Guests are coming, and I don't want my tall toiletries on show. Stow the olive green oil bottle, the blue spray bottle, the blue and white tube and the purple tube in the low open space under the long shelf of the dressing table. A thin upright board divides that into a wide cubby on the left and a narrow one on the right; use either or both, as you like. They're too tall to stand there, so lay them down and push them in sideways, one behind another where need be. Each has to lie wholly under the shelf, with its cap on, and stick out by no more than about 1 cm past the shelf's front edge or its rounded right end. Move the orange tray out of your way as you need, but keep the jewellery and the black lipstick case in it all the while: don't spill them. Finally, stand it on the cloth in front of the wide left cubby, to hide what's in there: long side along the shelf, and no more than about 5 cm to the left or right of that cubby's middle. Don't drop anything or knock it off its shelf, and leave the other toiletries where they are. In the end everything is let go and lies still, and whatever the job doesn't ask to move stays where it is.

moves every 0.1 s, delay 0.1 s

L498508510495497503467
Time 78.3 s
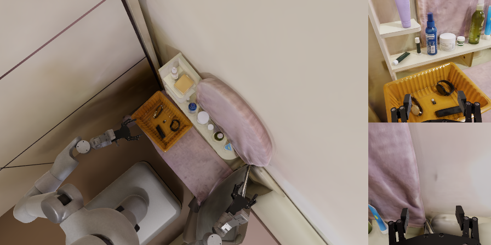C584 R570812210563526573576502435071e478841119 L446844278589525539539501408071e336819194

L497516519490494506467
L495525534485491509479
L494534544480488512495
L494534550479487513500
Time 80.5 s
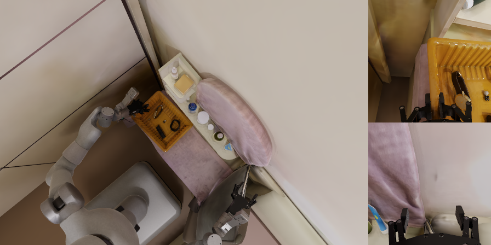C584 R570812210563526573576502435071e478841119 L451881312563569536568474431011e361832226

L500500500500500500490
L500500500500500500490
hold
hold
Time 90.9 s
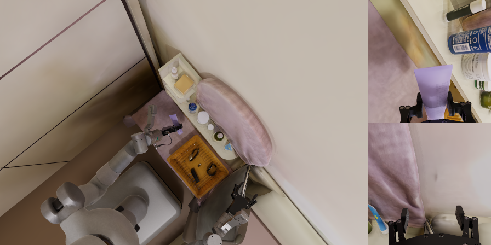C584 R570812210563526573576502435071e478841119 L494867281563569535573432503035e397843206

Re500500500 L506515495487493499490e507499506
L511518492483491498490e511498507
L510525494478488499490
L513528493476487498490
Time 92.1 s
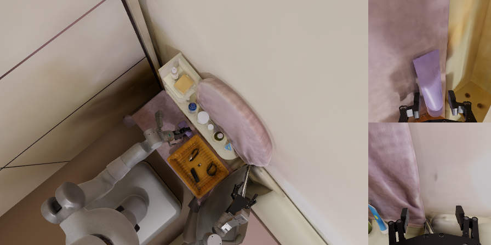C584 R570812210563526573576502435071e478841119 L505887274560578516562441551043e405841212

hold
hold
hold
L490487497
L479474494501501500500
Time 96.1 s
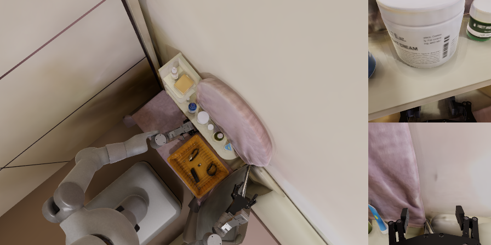C584 R570812210563526573576502435071e478841119 L521891288578548541546501411041e398831239

L511499507
L506499504
L503499501
hold
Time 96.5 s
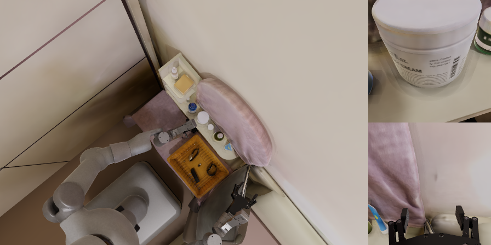C584 R570812210563526573576502435071e478841119 L524891290578548541546500411041e403831239

L502499498
L502499498
L501499498
L501499499
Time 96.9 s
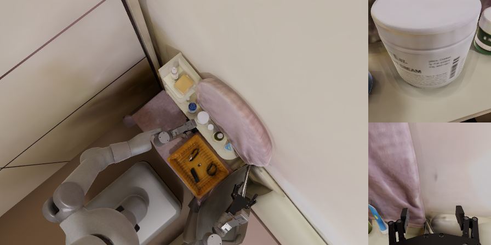C584 R570812210563526573576502435071e478841119 L524891290578548541546500411041e402831239

hold
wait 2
L487497494
L474494489
L457494483
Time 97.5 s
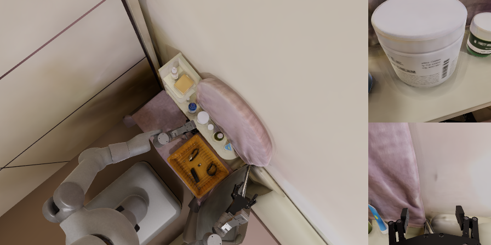C584 R570812210563526573576502435071e478841119 L522889288578547541546500411041e398831239

L449491478
L457475479501501497530
L469460482502501494530
L487449486503501492519e469496495
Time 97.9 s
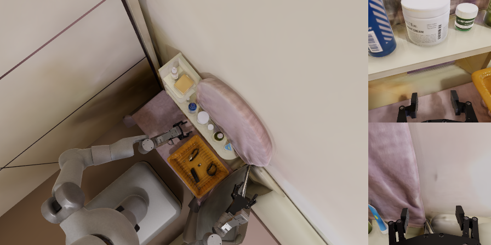C584 R570812210563526573576502435071e478841119 L505880281580544541546500411058e378832238

L498446486504502491500e482498494
L515451480505502490500
L527461474505501491500
L539470465503502491500
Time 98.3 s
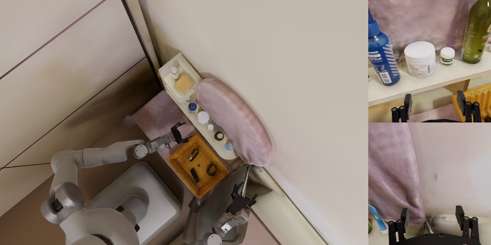C584 R570812210563526573576502435071e478841119 L507860274585531543545501410069e373832236

L543475462503502491500
L537484469502501494500
L530488474501502495500
L516493487501501497500
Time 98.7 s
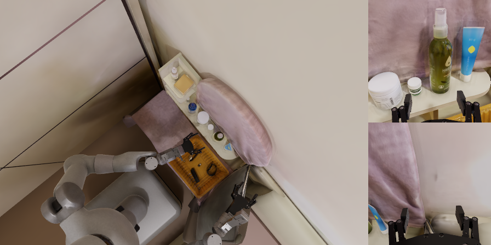C584 R570812210563526573576502435071e478841119 L522851261589520542543500410069e384836232

L505499495e504503495
hold
L499502500
L499502500
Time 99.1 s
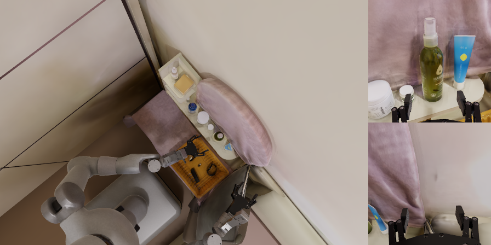C584 R570812210563526573576502435071e478841119 L525849259589518542543500409069e387837230

L499502500
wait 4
L511501505
L522502511
L533499514
L537499516
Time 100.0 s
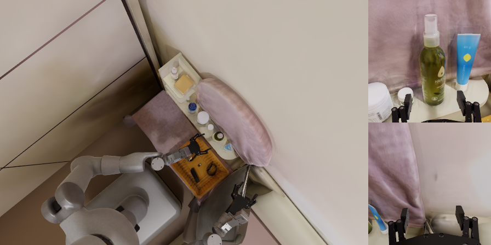C584 R570812210563526573576502435071e478841119 L530851262589519542542500409069e392837231

L534498514
L530498512501500500500
L518499506501500500460
L507497501500500500460
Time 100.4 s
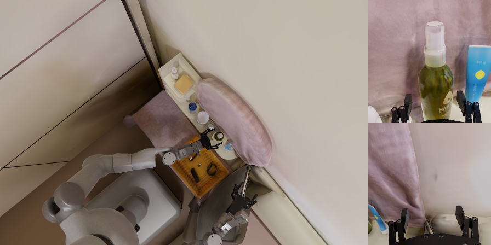C584 R570812210563526573576502435071e478841119 L542852268589519542543500410063e404834232

L502499498500501500460
L501499499500501500460
L501499499500500500460
L500499499500500500460
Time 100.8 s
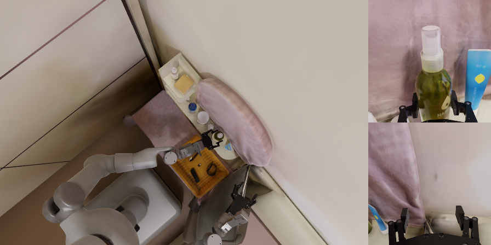C584 R570812210563526573576502435071e478841119 L543851268589518542542500409047e405834232

L491492495
L482486490
L466486484
L454490480
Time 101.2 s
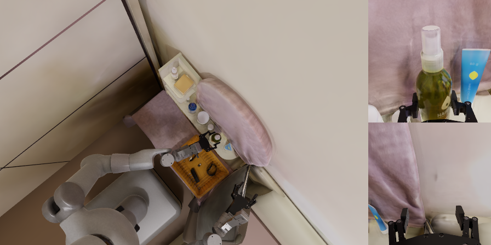C584 R570812210563526573576502435071e478841119 L538848265589519541542501409047e400835232

L458496482e457507489
L467496485e467505488
L482495493
L494497499
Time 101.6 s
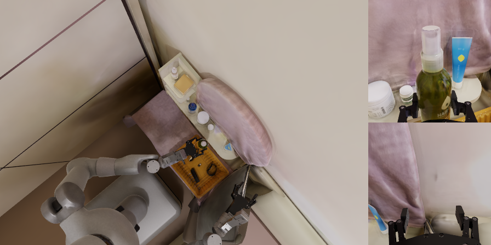C584 R570812210563526573576502435071e478841119 L523847258589519541542500409047e386837229

L500496502
L500496502
L500496502
L500496502
L500497501
L500497500
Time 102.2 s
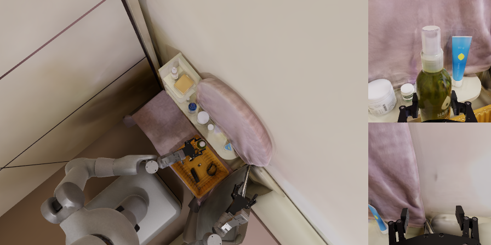C584 R570812210563526573576502435071e478841119 L522847258589519541542500409047e384838228

hold
hold
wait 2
L493504506503502505490
L486508513505504510490
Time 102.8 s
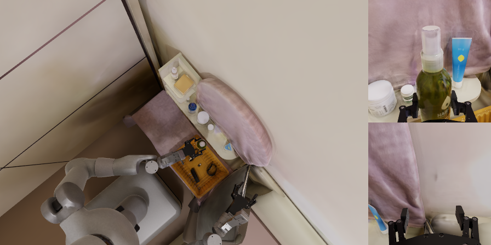C584 R570812210563526573576502435071e478841119 L522847258589520541541501409047e383837230

L476511524509507516490
L469514529512510522490
L464515535514511524490
L464514535514511524490
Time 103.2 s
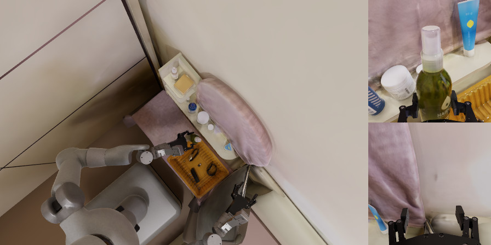C584 R570812210563526573576502435071e478841119 L511853267586539534527524406047e376829241

L463516536515511525490
L464516535515511525490
L466517535514510525490e496467526
L467518535514510526490
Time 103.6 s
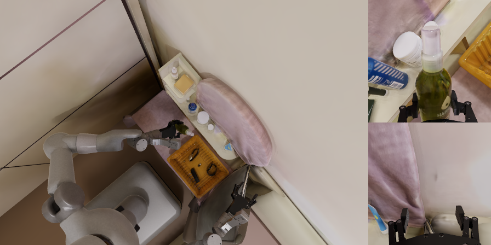C584 R570812210563526573576502435071e478841119 L496861280572562531497547412047e370814256

L471520533514510525490
L475520533514510525490
L481524529514511526490
L487524527514511525490
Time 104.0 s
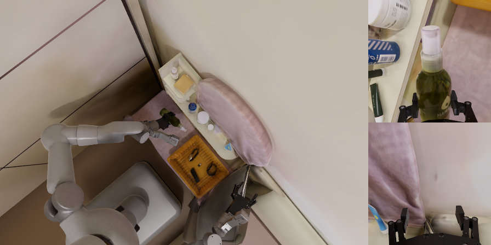C584 R570812210563526573576502435071e478841119 L484870293550579535463556426047e374803264

L494524521512509522490
L497523517511508520490
L501520512507506513490
L503518509504503508490
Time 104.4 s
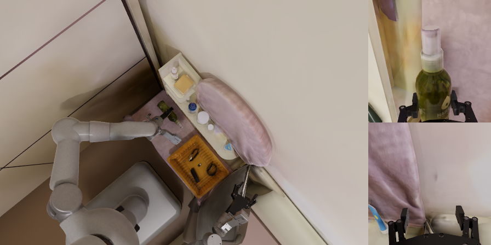C584 R570812210563526573576502435071e478841119 L480880301530585543437552442047e386800267

L503519508502501504490
L505519505
L501512503500499500514
L499505500500499501513
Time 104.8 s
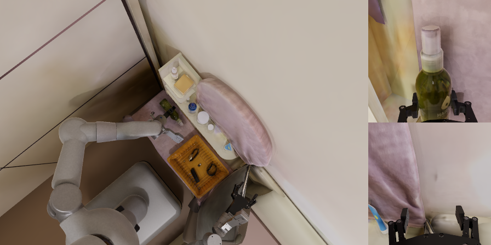C584 R570812210563526573576502435071e478841119 L482887304527585545433550445047e391801266

L500501500500499500511
L499502500e499504498
L498503500
L497504498
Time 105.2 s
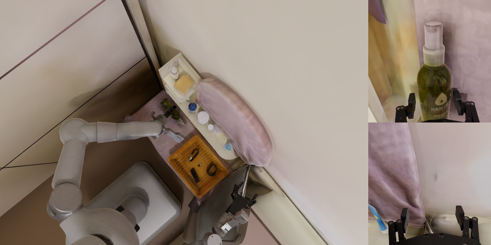C584 R570812210563526573576502435071e478841119 L483887304527585546434551445058e392802266

L499502499
L495487492
L490472485
L488469486497495491500
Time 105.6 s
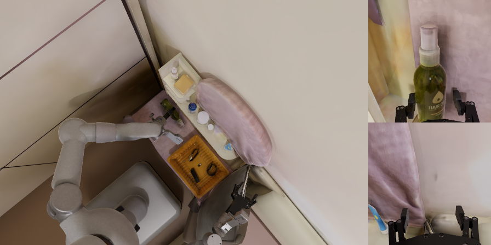C584 R570812210563526573576502435071e478841119 L481884301526586545434549444058e389802266

L486474489494490483500
L483491495491486479500
L486502499490484475500
L485508501489483475500
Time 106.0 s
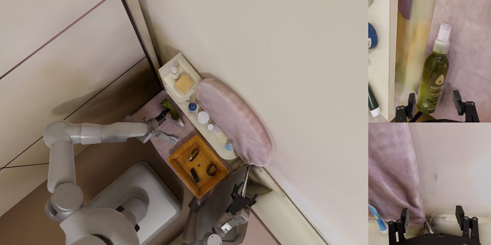C584 R570812210563526573576502435071e478841119 L477875297542580542459558430058e374802264

L484508500489483476500
L484507501489483476500e466519472
L484508501489483476500e469519470
L485509500489482475500
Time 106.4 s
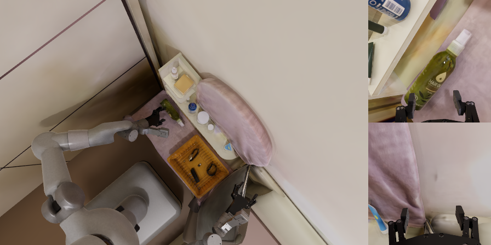C584 R570812210563526573576502435071e478841119 L473877298561567543500553415058e359810254

L485510499489483475500
L487513500488483475500
L489516501488483476500
L492517501489483476500
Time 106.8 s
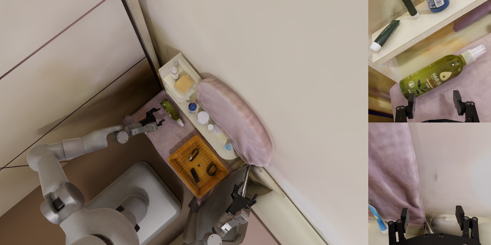C584 R570812210563526573576502435071e478841119 L470880298572548549539531413058e353817242

L495519501490483476500
L496517500492487482500
L496513501494490487500
L497505503497495493500
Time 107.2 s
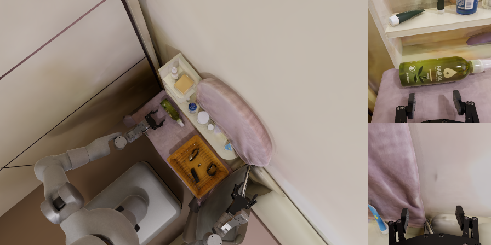C584 R570812210563526573576502435071e478841119 L469886298574533559562504421058e355827231

L498503500
L498499502
L498500502
L498500502
L498499502
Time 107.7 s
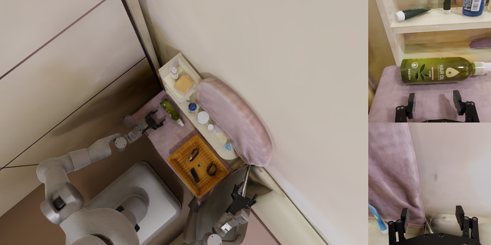C584 R570812210563526573576502435071e478841119 L469887298573531560564500423058e357829229

hold
hold
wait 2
L509505504
L518510508500502501500
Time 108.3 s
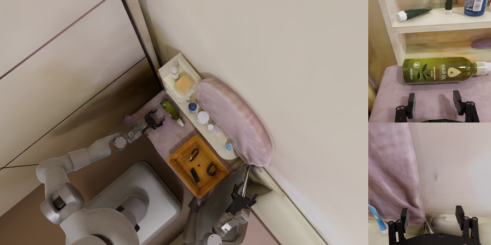C584 R570812210563526573576502435071e478841119 L468887298573531561564500423058e357829229

L525507513
L526502518
L527499520500499500500
L527499520
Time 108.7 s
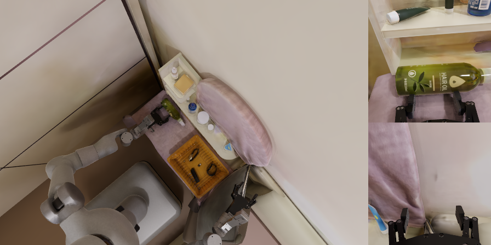C584 R570812210563526573576502435071e478841119 L477890304573532560563501422058e367832232

L527498519
L527499519500499499500
L527499520
L527499519
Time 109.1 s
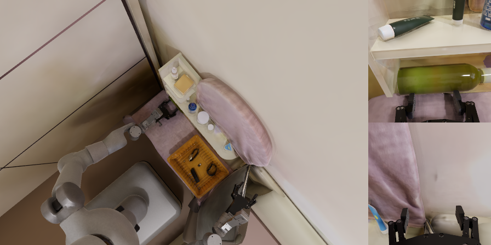C584 R570812210563526573576502435071e478841119 L487890313573532561564500423058e378833235

L522498516
L518498512
L514499509
L512499507
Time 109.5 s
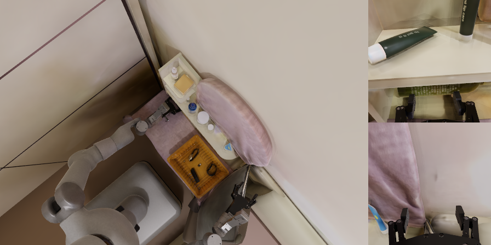C584 R570812210563526573576502435071e478841119 L494890319573532561564500423058e389833238

L507499503
L504499500
L502500499
L502500499
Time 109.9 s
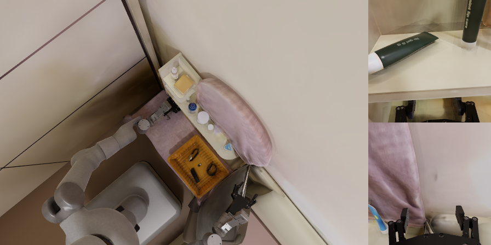C584 R570812210563526573576502435071e478841119 L496890321573532561564500423058e392832239

L502500499
L502500499
L502500499
hold
hold
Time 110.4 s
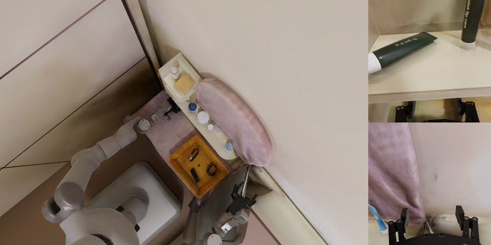C584 R570812210563526573576502435071e478841119 L497890320573532561564500423058e392832239

hold
hold
L488496490
L475493480
L460488471500500501487
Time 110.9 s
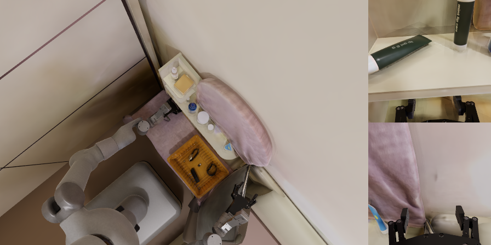C584 R570812210563526573576502435071e478841119 L495888317573531560564500423058e387832238

L455482465500501501487
L470463471500504499492
L486449480501506499500
L506443479502507498500
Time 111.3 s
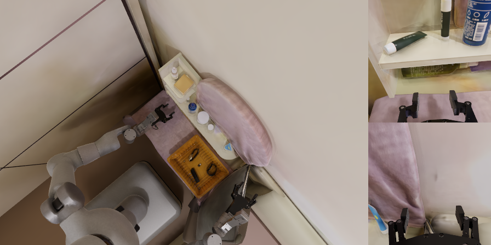C584 R570812210563526573576502435071e478841119 L482877305576531558561500421047e366830235

L517452471501507499500e490496499
L530470462501505499500e508509492
L539484457501503498500
L545494452499503499500
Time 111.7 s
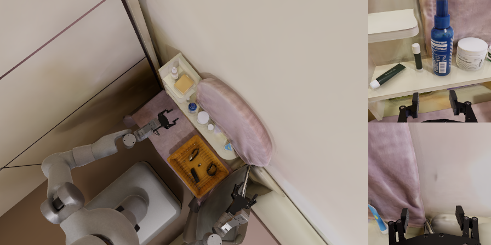C584 R570812210563526573576502435071e478841119 L491861293580529552554502416047e363829234

L546495454499503499500
L546496454500503498500
L545498454
L545498453500502499500
